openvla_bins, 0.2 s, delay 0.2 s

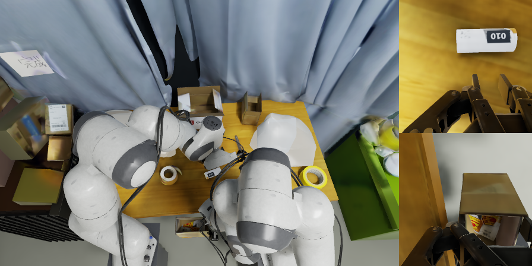R 45 417 1092, -18 43 89, 1 90 -44, 67. L 49 136 1156, 1 51 86, -94 30 -17, 30. Camera 1127, 0 -51 -86

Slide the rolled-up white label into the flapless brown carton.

128 127 129 128 127 127 193 132 138 133 128 140 147 88
